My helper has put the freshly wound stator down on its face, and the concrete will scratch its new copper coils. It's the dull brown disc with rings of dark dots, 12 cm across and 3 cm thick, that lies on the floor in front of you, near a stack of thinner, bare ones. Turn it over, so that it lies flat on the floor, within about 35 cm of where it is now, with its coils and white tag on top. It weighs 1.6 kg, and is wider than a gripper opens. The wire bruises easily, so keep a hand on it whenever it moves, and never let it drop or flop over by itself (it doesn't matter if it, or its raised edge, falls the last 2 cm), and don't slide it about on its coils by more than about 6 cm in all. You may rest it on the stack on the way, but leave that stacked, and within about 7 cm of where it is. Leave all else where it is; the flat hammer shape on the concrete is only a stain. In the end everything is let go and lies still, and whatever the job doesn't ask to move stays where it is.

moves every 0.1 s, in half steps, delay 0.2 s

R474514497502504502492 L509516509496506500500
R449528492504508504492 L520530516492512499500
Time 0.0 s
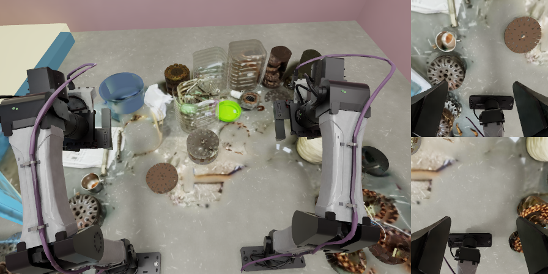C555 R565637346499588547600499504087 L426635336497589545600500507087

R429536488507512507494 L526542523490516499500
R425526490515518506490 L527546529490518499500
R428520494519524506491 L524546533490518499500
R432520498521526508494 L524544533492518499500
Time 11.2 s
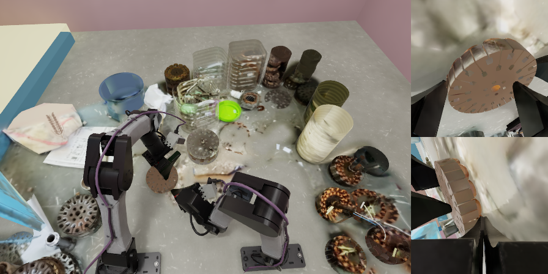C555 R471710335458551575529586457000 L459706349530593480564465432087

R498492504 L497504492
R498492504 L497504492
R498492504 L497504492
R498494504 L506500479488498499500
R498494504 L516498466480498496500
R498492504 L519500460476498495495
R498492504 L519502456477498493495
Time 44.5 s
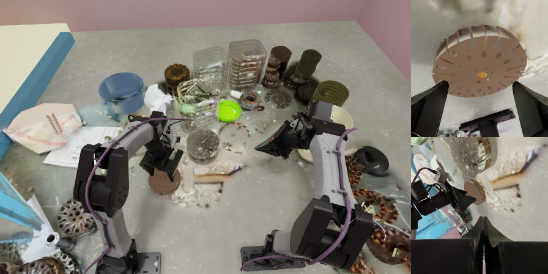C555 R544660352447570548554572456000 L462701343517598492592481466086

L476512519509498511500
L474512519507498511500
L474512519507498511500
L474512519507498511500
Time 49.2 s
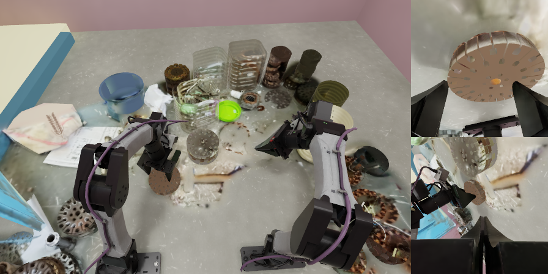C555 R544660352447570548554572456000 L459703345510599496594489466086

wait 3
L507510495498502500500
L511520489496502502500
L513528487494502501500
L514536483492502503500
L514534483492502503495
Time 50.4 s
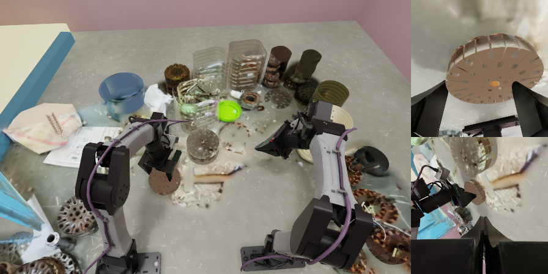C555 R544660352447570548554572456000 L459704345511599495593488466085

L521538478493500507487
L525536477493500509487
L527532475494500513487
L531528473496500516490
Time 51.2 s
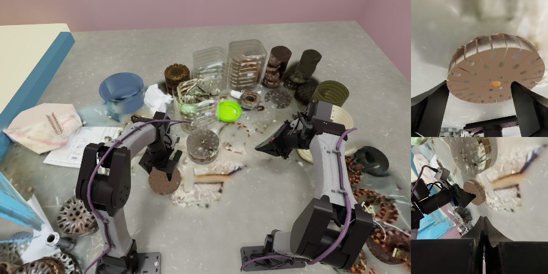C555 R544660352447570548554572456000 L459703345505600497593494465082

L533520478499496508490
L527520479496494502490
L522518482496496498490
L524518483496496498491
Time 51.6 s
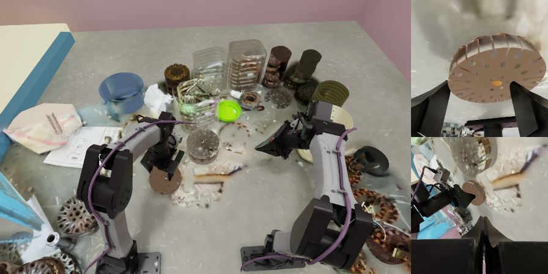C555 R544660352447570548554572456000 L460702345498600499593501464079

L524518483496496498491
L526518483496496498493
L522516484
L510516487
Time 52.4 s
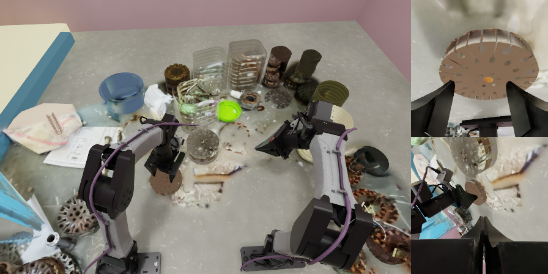C555 R544660352447570548554572456000 L462703343499600497594499465069

L504506502
L504506502
L504506502
L504506502
L504506502
L504506502
L504506502
L504506502
L504506502
R483500488500500498514 L504476500503500490500
R465502474498500498510 L502446500504502480500
R463502472498502496508 L502436498504502478500
R447502466501502492508 L496420498510506469506
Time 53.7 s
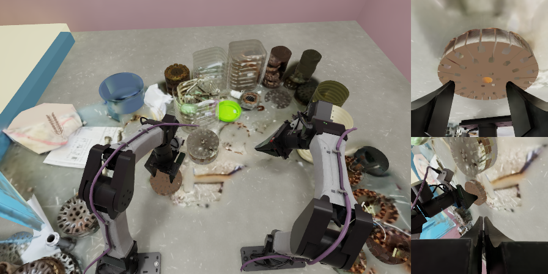C555 R543660351447570548554571456007 L463703342501600496594498466069

R443504469503504490509 L494410499517508460506
R435512469503506488516 L494414497521512452506
R434512474506510487510 L495424491524514450500
R437514485510516487516 L498442482524518450500
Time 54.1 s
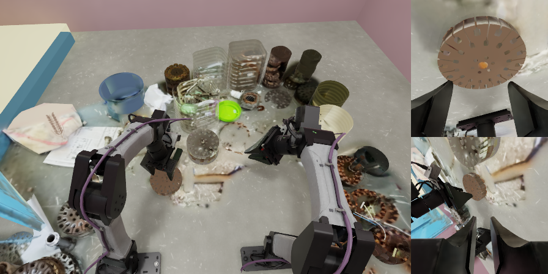C555 R534661345447572546557570457021 L463695343516599500593485466074

R438516495513520489510 L502452482527520453500
R439518503519524494516 L503458490535520454500
R440518511522526498510 L504456500545518455500
R441514520526528505516 L503458508551518455505
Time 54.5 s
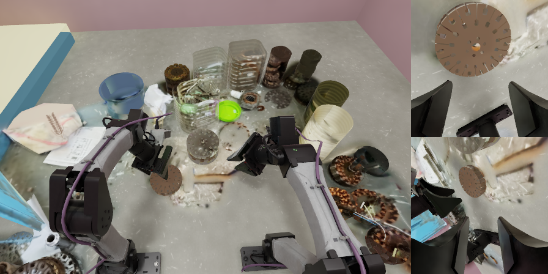C555 R521664339451573547561567459040 L461688338538592506587467463076

R441510528529530511510 L500460514557518458505
R444506532530530517514 L500462516561518463505
R446502536532528522508 L500464516562518465500
R449496539533526528513 L500464516566516467500
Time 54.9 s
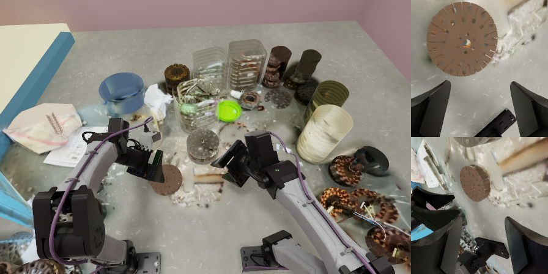C555 R510670336454570554559570460058 L459686335556581518577456454081

R447490540533524530508 L500464518570516472500
R447488538530522534508 L498466518571516474500
R445484538530522536500 L496466520575516478500
R447492540526520537500 L494470519577514480505
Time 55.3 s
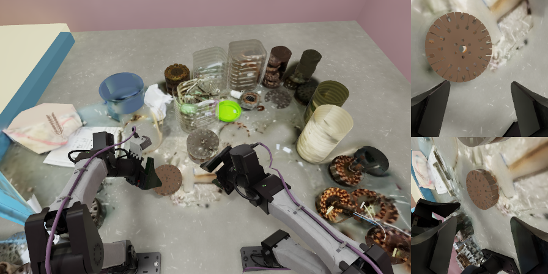C555 R502676337453562563550577462072 L458685334569565532569455443082

R447496538524518539500 L494472515576512482505
R445498540524516539500 L492472515578512487500
R441498540524514539500 L490474517580512489500
R443500540522512533500 L488480517581510493500
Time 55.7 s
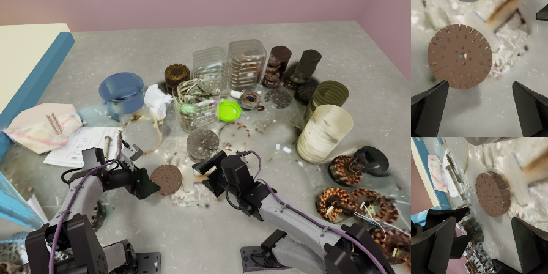C555 R495682339449553568539584463074 L457686332576547544563462432086

R447500542521512527500 L486486515583510495500
R457496539522510523500 L487504513572508500500
R466492536520510520500 L486514517560508505500
R474488531518508518500 L486522517547508507500
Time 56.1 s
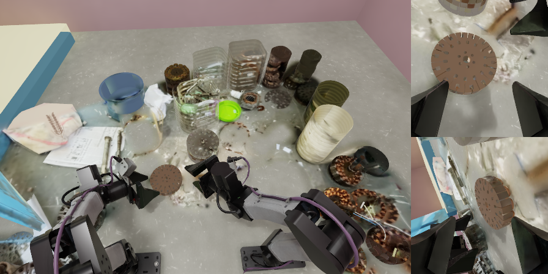C555 R487691343447548570532588464074 L456690331579528554561476424086

R479484524517508514500 L486518517539506508500
R481486522515506512500 L488510517535504508500
R483488522515506512500 L494506517529504507500
R483492522513506512500 L496502518525504507500
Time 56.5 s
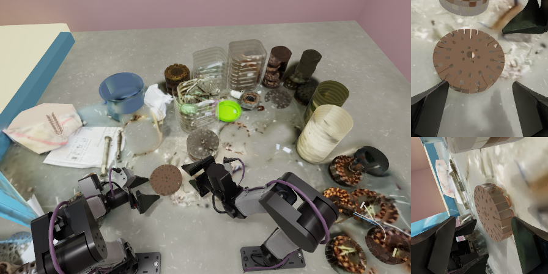C555 R484695346447545572529589466074 L455697331580521556559485421086

R485488523513506510500 L496500518523504507500
R485480523513506512500 L498498514520504504500
R485478524513506512500 L499498512518502504500
R483480524513506510500 L501498510516502502500
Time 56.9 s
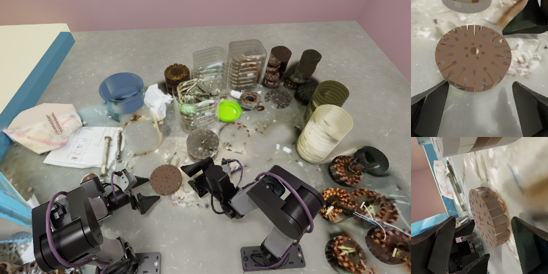C555 R483699347447544572528590466074 L455700332580520557559490420086

R483482526511506509500 L503498510516504502500
R485478524511506509500 L501496510514504504500
R488474521511506509500 L501490510514504504500
R490472519511506509500 L501486508514504504500
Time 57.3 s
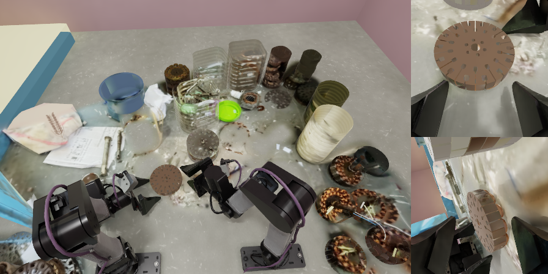C555 R482701348447544572528590466074 L455703332580519558560491420086

R492472517511506509500 L501486508512504501500
R492474517511506509500 L501488506512502501500
R492474517511506509500 L501488506510502501500
R492478513509504507500 L502490504510502501500
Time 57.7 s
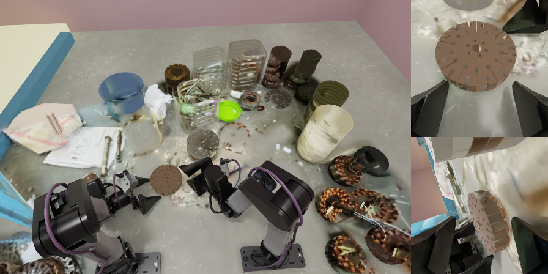C555 R481701348447543573527590467074 L455703333580519558560493420086

R495482509506502505500 L500490504506502501500
R496490504 L500494502
R498496500
hold
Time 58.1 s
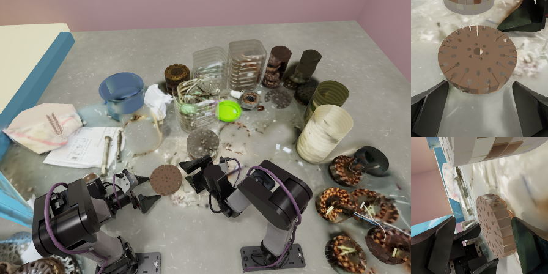C555 R481698351447538576524592470074 L455702333580517558559496419086

hold
R491502507 L502502504502500500500
R484504518 L501504508
R484504516 L501504506
R486514515 L501508506500500500500
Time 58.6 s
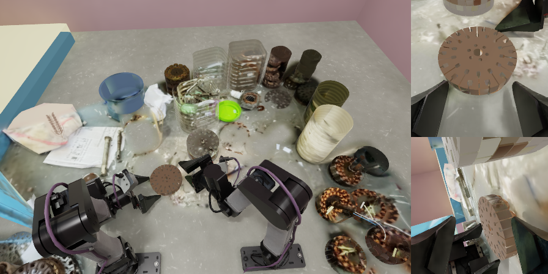C555 R480697352447537576523593471074 L455701334580516558559497419086

R491518511 L503508506
R490522513496500496500 L503510506500500500500
R493520507 L502508504
R492518503 L501506506
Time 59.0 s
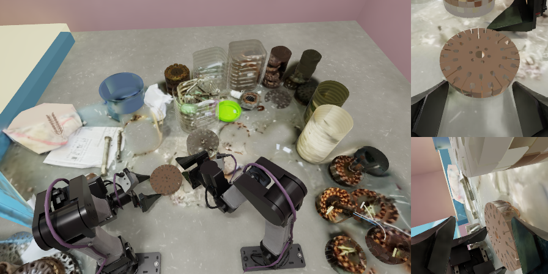C555 R477696355447536577522593472074 L456702335581515557558498419086

R490514501 L504508504
R488512497496494500500 L506510505
R487510490496492500500 L504510504
R486510484494490501500 L506506505498500502500
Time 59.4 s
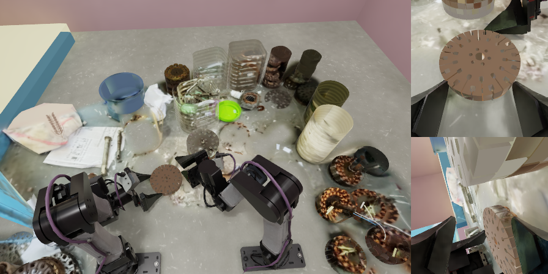C555 R477697357448536578522593472074 L456702335581515557557499418086

R484510482494490501500 L508504503500502502500
R484510482494490501500 L508504503
R484510482494490501500 L508504503
R484510482494490501500 L508504503
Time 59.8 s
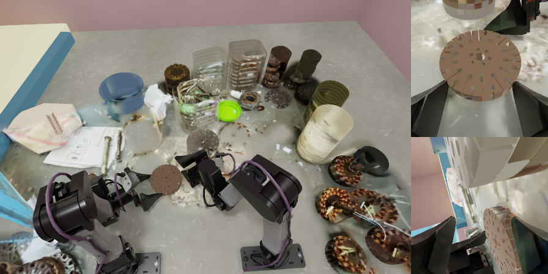C555 R476697357448536578522593472074 L456702336581514557558498418086

R484510482494490501500 L508504503
R484510484494490501500 L508504503
R486508484494490501500 L508504503
R486508484496490502500 L508504503
R486508482496490502500 L508504503
R486506482496490500500 L508504503
R486506482496490500500 L508504503
R486506482496490500500 L508504503
R486506482496490500500 L508504503
R486506482496490500500 L508504503
R486506482496490502500 L508504503
R486506482496490500500 L508504503
R488506485496490500500 L508504503
R495506491498496500500 L502506500
R502508496500500500500 L498506498
R502508496 L498508498
R505510492 L498510500
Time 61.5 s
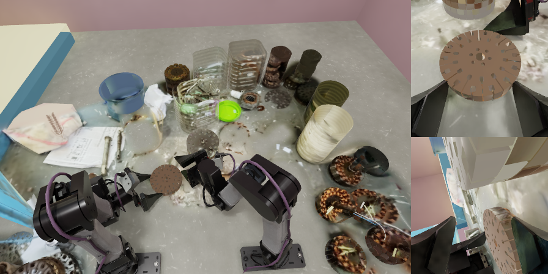C555 R476698357449536578522593471074 L456702336581514557558499418086

R507514491 L498512500
R507512491 L498512500
R507512489 L498512500494500497500
R504510486498496500500 L500510500494500497500
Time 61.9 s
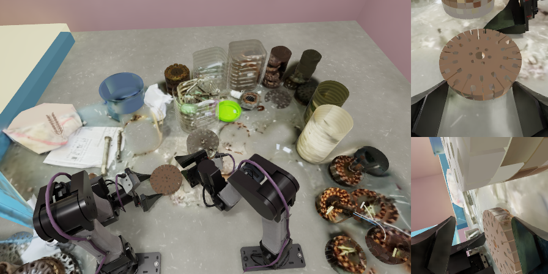C555 R476698357449536578521593471074 L456703336581515557557502418086

R500508484 L502508502494500497500
R496506479498494502500 L506506505492500497500
R492506479498492502500 L508502505492500497500
R492506479498492502500 L508502505494500497500
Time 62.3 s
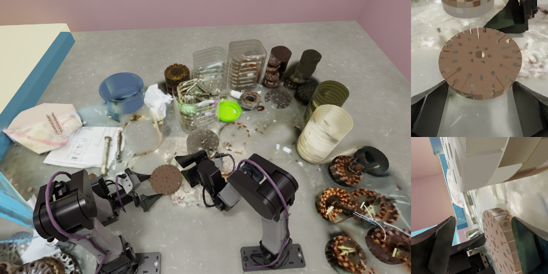C555 R476698357449536578521593471074 L456703335581514556557502418086

R492506479498492502500 L506502505
R492506479498492502500 L506504505
R492506479498492502500 L506502505
R492506479498492502500 L506502505
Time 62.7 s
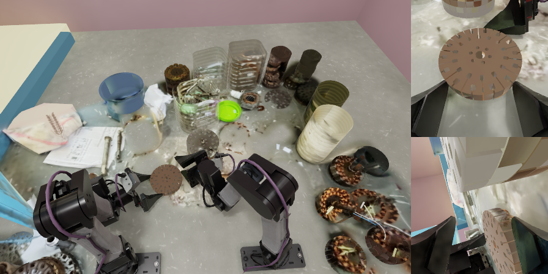C555 R476698357449535578521593472074 L456703336581514557557499418087

R492506479496492502500 L506502505
R492506479496492502500 L506502505
R492506479496492502500 L506502505
R492506479496492502500 L506502505
R492506479496492502500 L506502505
R492506479496492502500 L506502505
R492506479496492502500 L506502505
R492506479496492502500 L506502505
R497508488498496502500 L502506500494496501500
R503512494500500500500 L498510498488492503500
R490508481498492504500 L509510489486498498500
R476502467495484506500 L520510482486504496500
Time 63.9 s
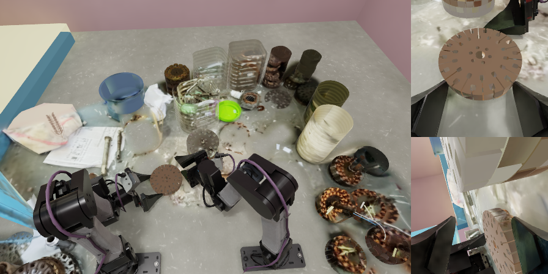C555 R476698357449535578521594472074 L456703336581515557558499418087

R465500454491476507500 L524502485491508493500
R456498443489470509500 L528492487497514494500
R447498432489464511500 L529478491505518492495
R440496423487460513500 L533464496513522493495
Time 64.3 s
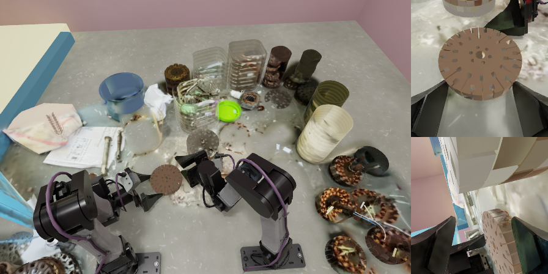C555 R476699358449535579521594472074 L456703336581515557558498419087

R440496423487460513500 L535456496519528494494
R439496421487458513500 L536446498525530493504
R440496421487458513500 L536438498529534493500
R440496421487458513500 L538432498533538492500
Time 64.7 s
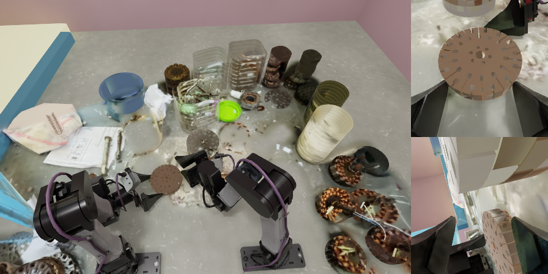C555 R476699358449535579521594472074 L456703336580516557558498419087

R440496421487458513500 L538428498535538492500
R440498421487458513500 L540422499535538494500
R440498421487458513500 L543424495531536493500
R440498421485458512500 L543428491527534493500
R440500421485458512500 L545428493527534491500
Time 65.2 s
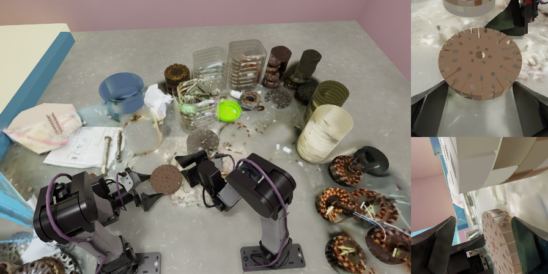C555 R476699358449535579521594472074 L456702336580516557558498419087

R441500419485458512500 L545428493525534491500
R440498421485456512500 L545428495527534493500
R440498421487456513500 L547426495527534495500
R440494421486456515500 L547426497527534495500
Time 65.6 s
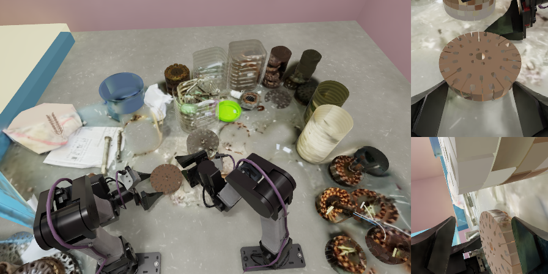C555 R476699358450535579521594472075 L457700336580516557558497419086

R438492423486456515500 L546428499525532497500
R438490423488456517500 L548430501525532497500
R438488423488456517500 L548430503523530497500
R438486425490456517500 L548430505523530497500
